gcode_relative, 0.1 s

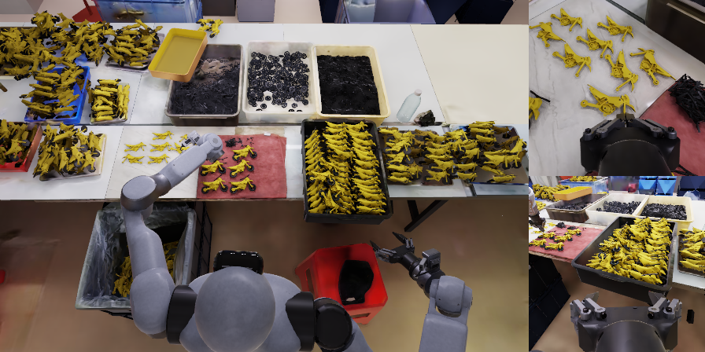R 300 -451 206, 74 32 -59, 39 -92 -1, 90. L 702 299 10, 32 39 -86, 77 -64 -1, 3. Camera -85 -47 1274, 49 1 -87, 5 -100 1

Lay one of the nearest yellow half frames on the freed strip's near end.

T2 G91 G1 X-0.3 Y0.4 Z16.9 A0.1 B0.1 C0.0 S0.0
